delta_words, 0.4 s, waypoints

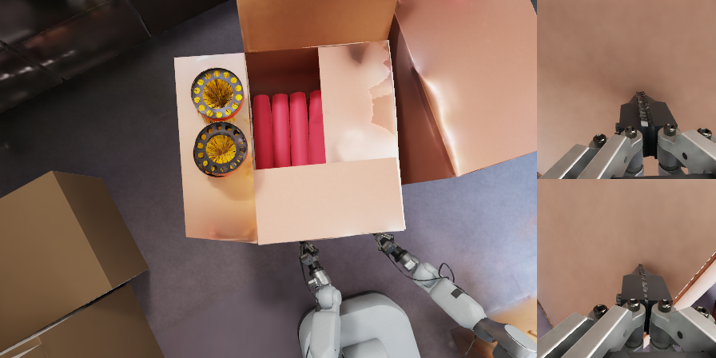R 460 1377 -109, -64 37 68, 60 -31 74, 0. L 143 1368 -139, -35 38 85, 78 -39 50, 0. Camera 1794, 0 100 8, 100 0 0

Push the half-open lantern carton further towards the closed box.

R down 4 near 6 tipaway 0 L left 2 down 4 near 6 tipaway 0
